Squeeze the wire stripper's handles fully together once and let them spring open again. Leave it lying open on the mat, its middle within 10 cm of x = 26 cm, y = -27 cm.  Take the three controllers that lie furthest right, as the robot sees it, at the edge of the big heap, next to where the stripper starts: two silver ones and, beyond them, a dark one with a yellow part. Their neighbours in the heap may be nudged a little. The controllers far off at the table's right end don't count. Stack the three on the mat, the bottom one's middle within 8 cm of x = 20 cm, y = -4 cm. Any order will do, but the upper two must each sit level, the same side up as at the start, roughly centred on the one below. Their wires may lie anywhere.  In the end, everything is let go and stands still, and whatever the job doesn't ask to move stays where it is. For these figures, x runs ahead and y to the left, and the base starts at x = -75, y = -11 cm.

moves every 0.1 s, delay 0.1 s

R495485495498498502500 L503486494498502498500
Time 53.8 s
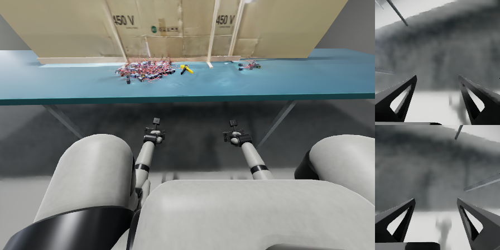C546 R581660378511568572598480503089e574604261 L443657380485565575597523499089e453603262

R490470490496496504500 L507472488495504495500
R487460489496495505500 L509463486495505493500
R488463487495495505500 L507465485495504494500
R487465485494495505500 L508468482494504494500
R489466485495495505500 L510468483494505494500
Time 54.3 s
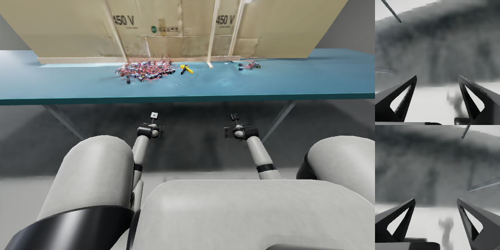C546 R575644373502573568599487511089e578604259 L445642374494572569598516492089e449603259

R487465487496495504500 L508465485495505494500
R486464488495495504500 L508465486495504495500
R483464489495495504500 L509462488496504496500
R483460493497496503500 L510461489497505496500
R480461493497495502500 L509461489497505497500
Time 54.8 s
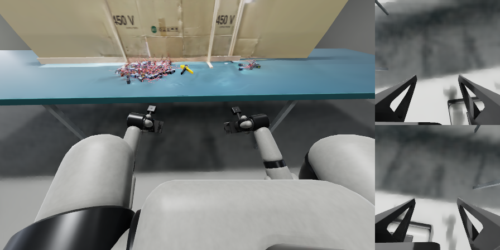C546 R568626366491579560598496521089e582601262 L449624365505579561599506484089e442599260

R478463492497495502500 L509461489497504497500
R475463494498495502500 L511461490497504497500
R475464494498496501500 L510460490497505498500
R476467495499495500500 L506460489497504500500
R488478496498499499500 L499472494
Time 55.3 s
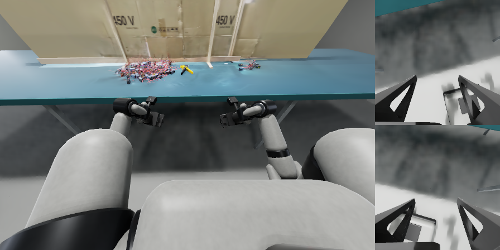C546 R556610362483581556596500529089e583595268 L454607359513582555597501476089e436591264

R483475495497498499500 L502471495498502501500
R478470496500495500500 L506468490497503500500
R482477495497498499500 L508475492498503499500
R484476497499498500500 L507470494499502500500
R487481496497500499500 L506480495
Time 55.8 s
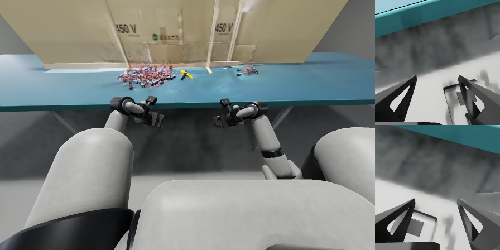C545 R548612367481581555594499533089e581596275 L455608363513584553596502474089e432588270

R481479495498498500500 L509473493498502500500
R488484496496500499500 L508481494
R482478496498497499500 L508473493498503500500
R489484496497500498500 L507481494
R481477495497499499500 L508473493499503500500
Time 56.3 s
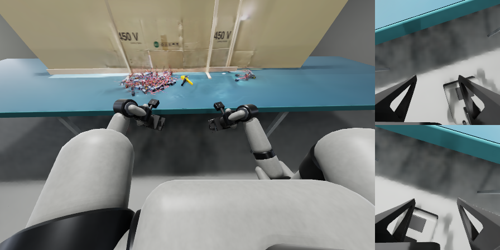C545 R540617368480583552593499537089e577597278 L456610362513585550596502473089e433588269

R477473495499496500500 L510466490498503500500
R481477495497498499500 L508472493498503500500
R483476496498498499500 L509470493498502499500
R489483496497500499500 L507479495
R480477494497498499500 L507473493498502500500
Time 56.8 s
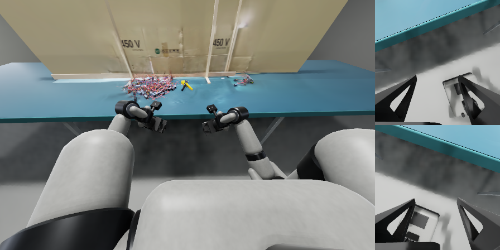C546 R533621364479584550592500539089e573599275 L461613359515587547594501467089e432588268

R478474495499496500500 L510467490497503500500
R481477495497498499500 L507474492498502501500
R483475496496499498500 L508471492498502501500
R484478496497499498500 L507480493
R483480495497498499500 L505487496
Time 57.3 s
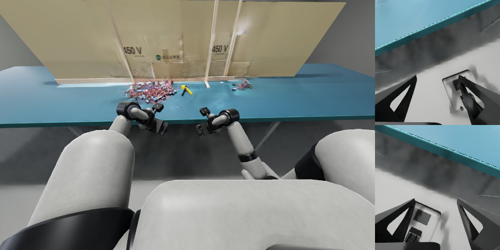C546 R524623359478585547591499542089e567599272 L462613353517588545593501464089e430587264

R491485497497500499500 L503495498
R493488497 L501498497
R493491497 L501498498e505493496
R494494497 L503501498e507500496
R494494496498499499500 L504500497
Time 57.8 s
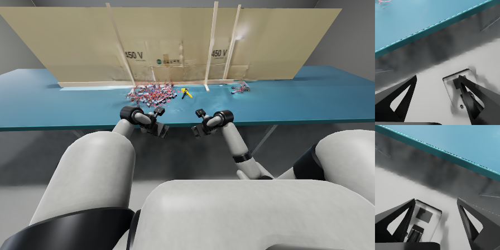C545 R521625360479586545590500543089e564599274 L463619354516589543593501463089e430587264

R494494497 L503498500
R495494498
R497496498
R498499498 L499502499
R499501498 L499503499
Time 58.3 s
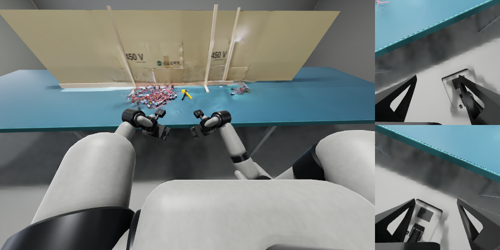C546 R517628360478587545590500544089e562602274 L462623353517588544593501463089e429589262

R499501498 L500502500
R499501498
R499501498
hold
hold
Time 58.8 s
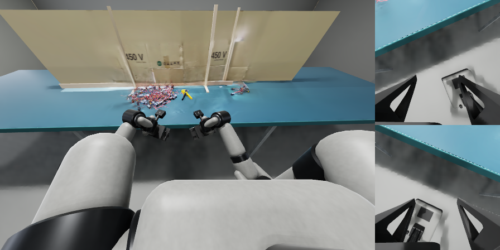C546 R517629359478587544590500544089e562602275 L462624353517588544593501464089e429590263

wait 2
B505500501
B510501501
B515501500
B518501500
B519501500
B520501500
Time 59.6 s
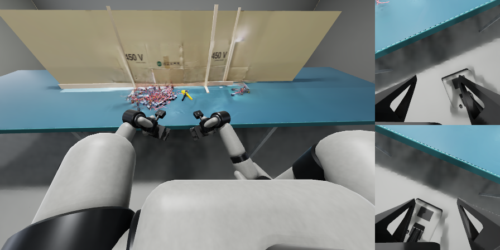C546 R521631362478587544590500544089e566604277 L466626356516588544593501464089e434592264

B520501500
B520501500
B520501500
B520501500
B519502500
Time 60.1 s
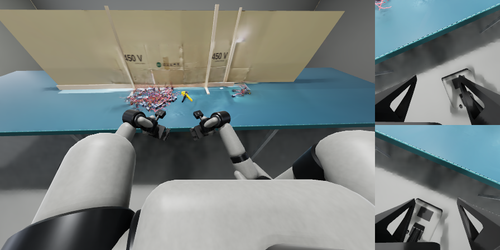C545 R518628360478587544590500544089e563601275 L463624355517588544593501464089e430589263

B519502500
B519502500
B520501500
B520501500
B520501500
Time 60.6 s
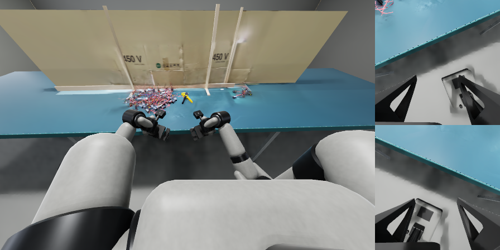C546 R513631360478587544590500544089e558604275 L459627354516588544593501464089e426592263

B520501500
B520501500
B520501500
B520502500
B520502500
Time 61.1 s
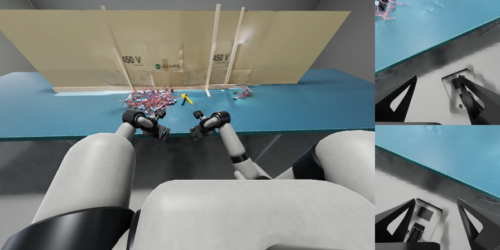C546 R519628358479587544590500543089e562601273 L464624353517588544593501462089e430589262

B519502500
B519501500
B519501500
B520501500
B520501500
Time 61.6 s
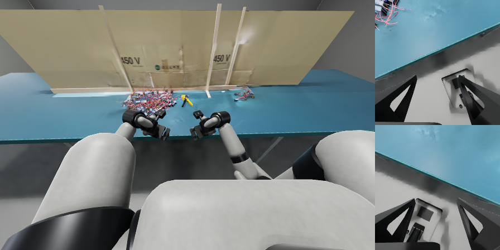C546 R519631359479587544590500544089e563604275 L464626354517588544593501463089e431592263

B520501500
B520502500
B520502501
B520502500
B520501500
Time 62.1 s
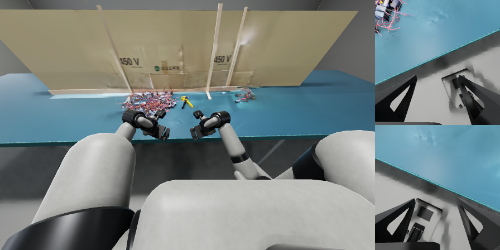C546 R520631356479587544590500544089e564604271 L465626351517588544593501463089e432592259

B519501500
B519501500
B519501500
B520501500
B520502500
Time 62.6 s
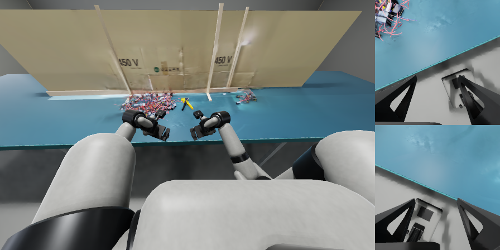C546 R518630359479587544590500544089e563603274 L463625353517588544593501463089e430591262

B520502500
B520502500
B520501500
B520501500
B520501500
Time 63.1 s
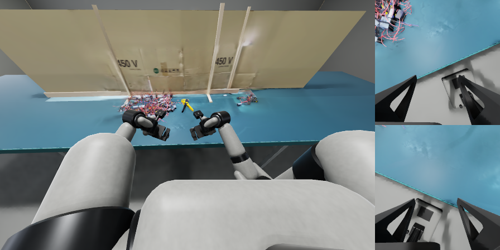C545 R519624361479587544590500544089e563597276 L464619355517588544593501463089e431585264

B519501500
B519501500
B519501500
B520502500
B520502500
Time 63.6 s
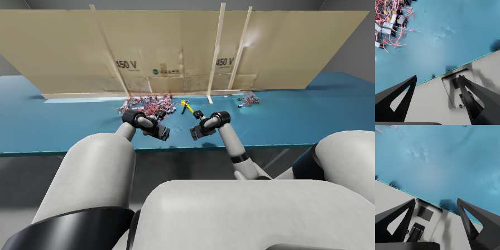C545 R522630357479587544590500543089e566603272 L467626352517588544593501463089e434591261

B520502500
B520501500
B520501500
B520501500
B520501500
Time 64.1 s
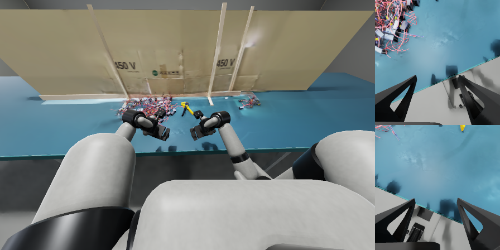C544 R517630363478587544590500544089e562603278 L462625357516588544593501464089e430591266

B519501501
B519502500
B519502500
B520502500
B520501500
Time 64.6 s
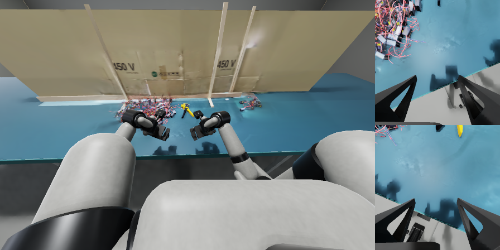C545 R520630365479587544590500543089e564602280 L465625360517588544593501462089e431590269

B520501500
B520501500
B520501500
B520501500
B520502500
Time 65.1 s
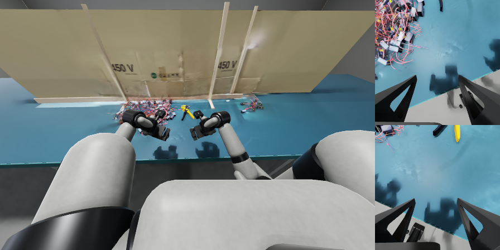C545 R516628363479587544590500543089e561601278 L462623358517588544593501463089e428589267

B519502500
B519502500
B519501500
B520501500
B520501500
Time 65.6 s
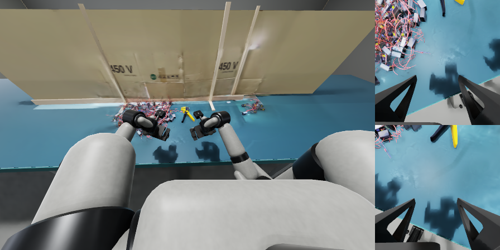C546 R521632358479587544590500544089e566605273 L466627352517588544593501464089e433593261

B520501500
B520501500
B520501500
B520502500
B520502500
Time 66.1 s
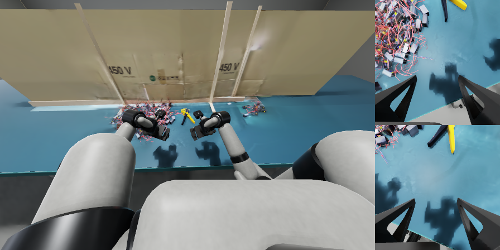C544 R518628362479587544591500542089e561600276 L463623357517588544592501462089e429588267

B519502500
B519501500
B519501500
B520501500
B520501500
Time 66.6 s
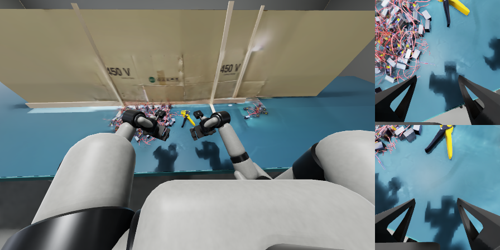C545 R521629359478587544590500544089e566602274 L466624353516588544593501464089e433590262

B520501500
B520502500
B520502500
B520502500
B520501500
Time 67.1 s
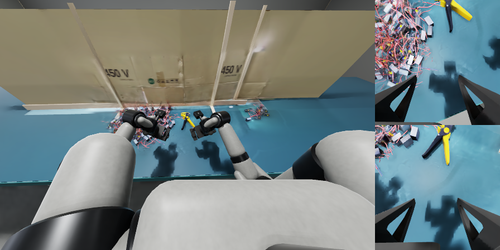C546 R514628361479587544590500543089e558601276 L459623357517588544593501462089e426589266

B520501500
B519501500
B519501500
B519501500
B520502500
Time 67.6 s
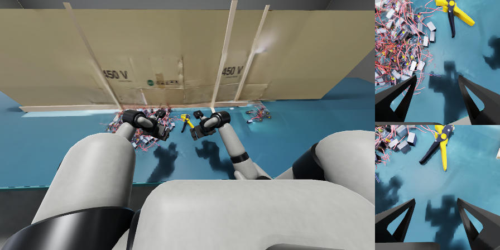C546 R516623358479587544590500544089e561596274 L462618353517588544593501463089e428584262

B520502500
B520502500
B520501500
B520501500
B520501500
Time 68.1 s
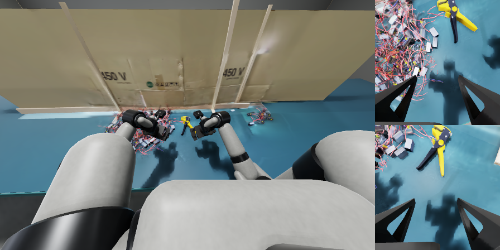C546 R520630358478587544589500545089e566603273 L465626352516588544593501464089e433591260

B519501500
B519501500
B519501500
B520502500
B520502500
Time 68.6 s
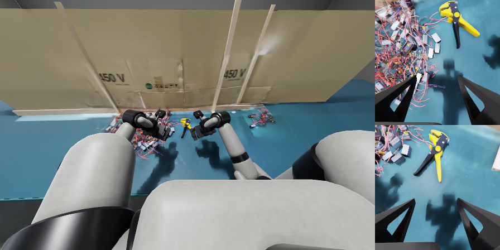C546 R517631357479587544590500544089e562604272 L462626351517588544593501463089e429592260

B520502500
B520501500
B520501500
B520501500
B520501500
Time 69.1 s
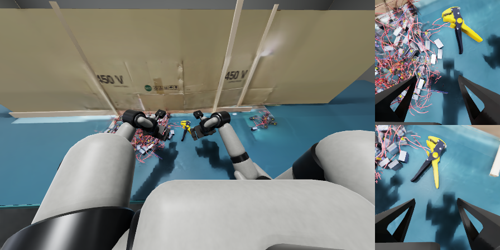C545 R517627359479587544590500543089e561600273 L462622354517588544592501462089e428588263

B519501500
B519502500
B519502500
B520502500
B520501500
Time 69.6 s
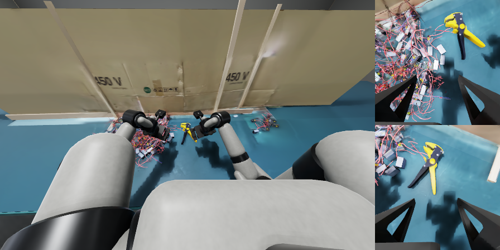C546 R520630360479587544590500544089e564603275 L465625354517588544593501463089e432590263

B520501500
B520501500
B520501500
B520501500
B520502500
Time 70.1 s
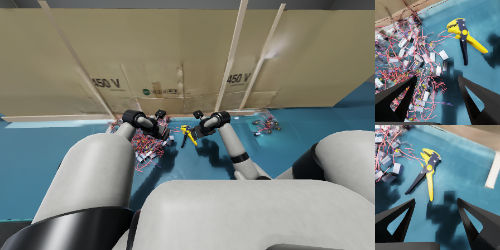C546 R514630358479587544590500544089e559603274 L459625353517588544593501463089e426591262

B519502500
B519502500
B519501500
B515501500
B510501500
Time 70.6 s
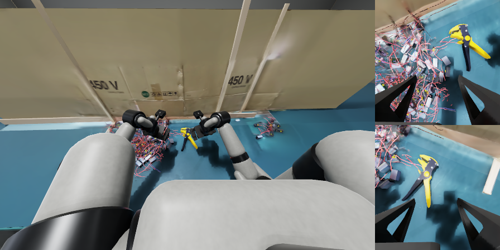C545 R516629359479587544590500543089e559602273 L461624354517588544593501462089e427589263

B505501500
hold
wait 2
R488507501501503500500
R475514501501506500500
R466518498500506501500
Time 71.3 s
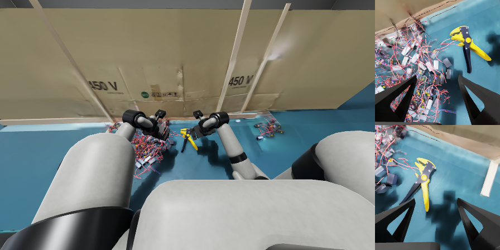C545 R519631358482587546591498540089e563603271 L466625352517588544593501463089e433591261

R475511498500504502500
R484509501501504502500
R487510501501503501500
R487512498500503501500
R489510498e482500492
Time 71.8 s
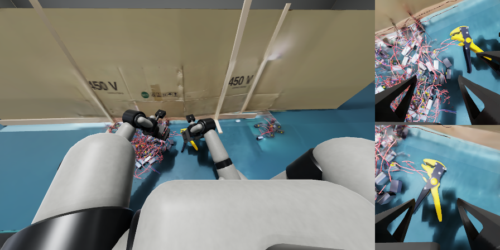C545 R509639357484587547594499533089e550605267 L466625352517588544593501463089e433591261

R491507500e482500493
R490505499500501501500
R490505499
R492504499500501501500
R496502500e496499498 Le501499500
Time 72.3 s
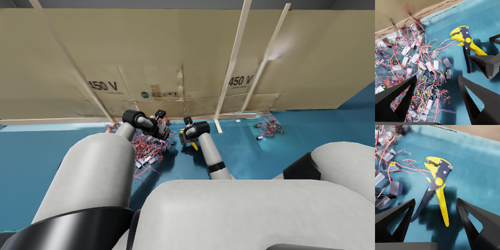C545 R506643357485587548595500531089e544605265 L466625352517588544593501463089e433591261

R496502500
R496501500e500499500 Le500499500
R495502499500501500500
R496501500
R497500500
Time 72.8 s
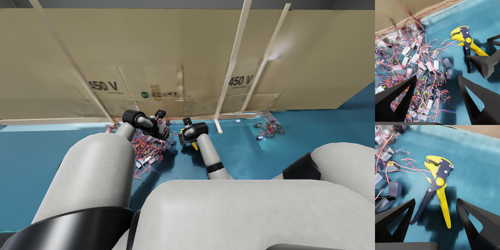C545 R505644358486587548596499530089e543605265 L466625352517588544593501463089e433591261

R498499499
R498498500
R499498500
R499498500
R499498500
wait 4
R499502500
Re503499500 Le501500500
R500504499
R500506500
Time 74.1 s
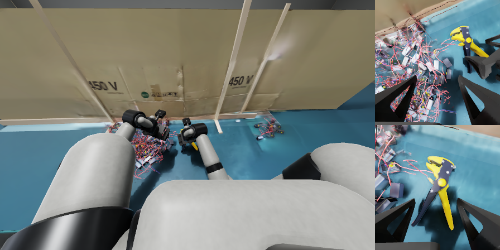C545 R504644358485586548596500529089e543605265 L466625352517588544593501463089e433591261

R501508500
R501508500
R501508500
R500508500
R501508500
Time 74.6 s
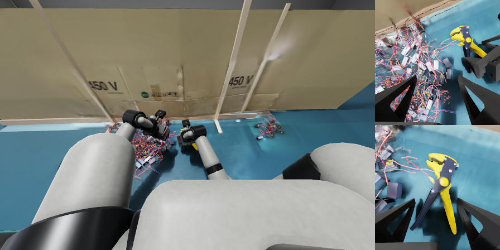C545 R503648358485586549595499530089e543606264 L466625352517588544593501463089e433591261

R501505500e502499500 Le500499500
R502506500500501501500
R502507501
R502510500
R502510499
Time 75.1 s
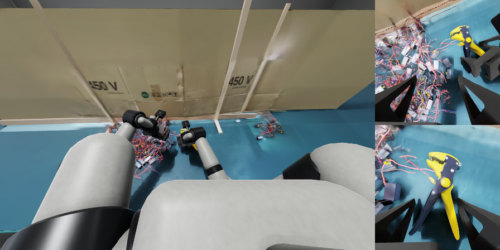C545 R503650358485585550596500529089e544606264 L466625352517588544593501463089e433591261

R503507499
R503504499
R502502499
R502502500
R502501500
R502501500
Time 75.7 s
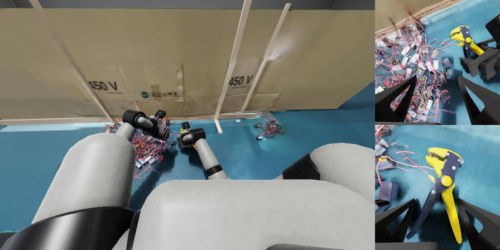C545 R503652358485586549596500529089e544606264 L466625352517588544593501463089e433591261

hold
R501500500499500500460
R501500500499500500460
R500499500499500500460
R504500500500501498466
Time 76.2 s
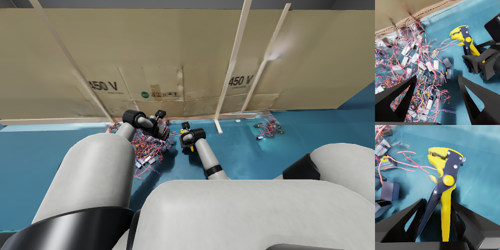C545 R502652358483586549596502529048e544606264 L466625352517588544593501463089e433591261

R504501499500501498480
R503501499500500499488
R502501499499500499491
R501501499500500499491
R501501499500500499491
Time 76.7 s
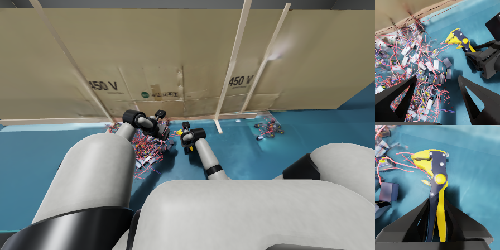C545 R503652358485586549596501529031e544606264 L466625352517588544593501463089e433591261

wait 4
R502491499
R502482499
R513476495
R521470497
R527478495502500502490
R528488493501500503490
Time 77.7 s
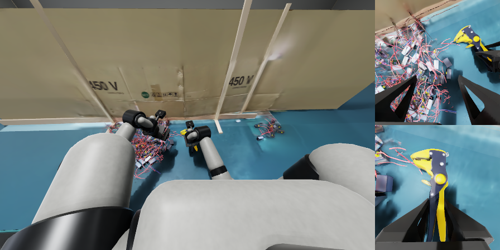C545 R511646355488587548596498528031e547607262 L466625352517588544593501463089e433591261

R531494493
R529494492
R529492492501499503490e517503485
R529492492501499503490e518503485
R532493492
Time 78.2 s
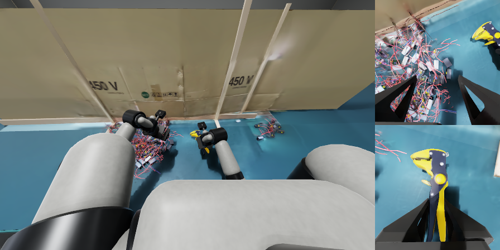C545 R531646350488587547596499527031e560609255 L466625352517588544593501463089e433591261

R529493492
R530492492
R529492492
R529492492
R529493491
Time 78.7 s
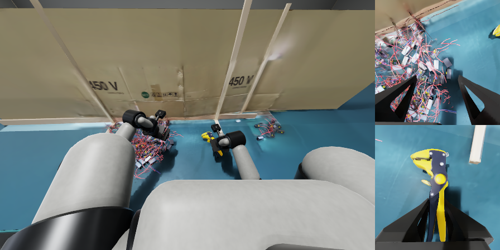C545 R549646345488587547596499527031e572609248 L466625352517588544593501463089e433591261

R528493491
R527493492502498502490
R525493493502498502490
R512492497502498502490
R507497499502498503490
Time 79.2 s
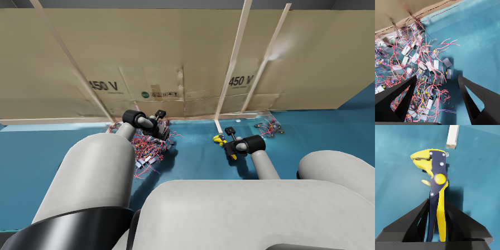C545 R566646340490588546596497527031e583607242 L466625352517588544593501463089e433591261

R505500500503498504490e514493493
R510502499502499502490e516492493
R508502498
R503500500
R496500502502499502490
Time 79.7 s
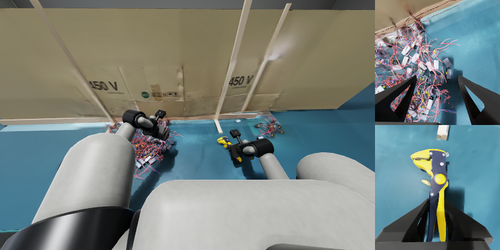C545 R571649338489588547596498527031e588605239 L466625352517588544593501463089e433591261

R493501503502499503490
R493502503502499503490
R493502504502499502490e505496501
R493502503e506496502
R494503503
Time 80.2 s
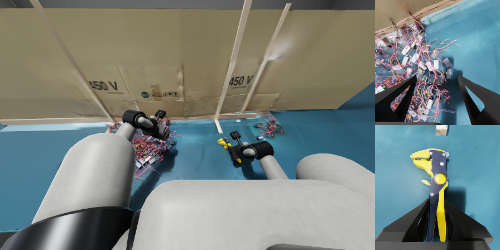C545 R571651339488587548596499527031e589605238 L466625352517588544593501463089e433591261

R494503502
R494503502
R495502502
R495502502
R494502501
R495502501
R495502502
R495501503
R495501503
R495502502
R495502501500499502540 L509510494498502501460
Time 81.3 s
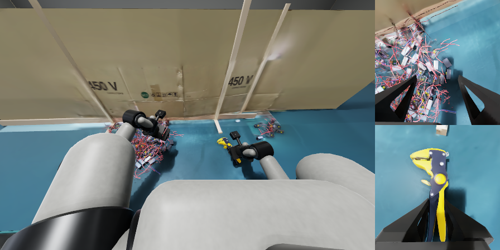C545 R571652339488587548596499528031e590604238 L466625352517588544593501463089e433591260

R495502502500499502540 L518520488496504502460
R493499501500499502540 L518520488496503501460
R491498501501499503530 L513519491497502501477
R492498500501499502517 L513523491497502502493
R494498500500499502507 L514526494498503502500e507505499
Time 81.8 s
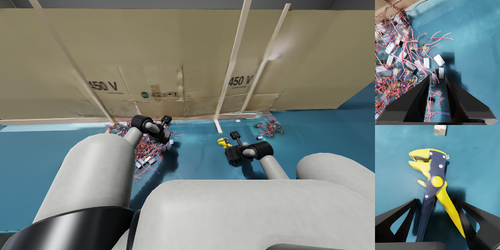C545 R571653340488587548596498528089e590604238 L475635346518591537590500457032e435593260

R496499500e507496502 L506525501
R497484500e508495504 L503520503
R502470500 L503517502
R503474502 L500509503
R507475504 L499503501
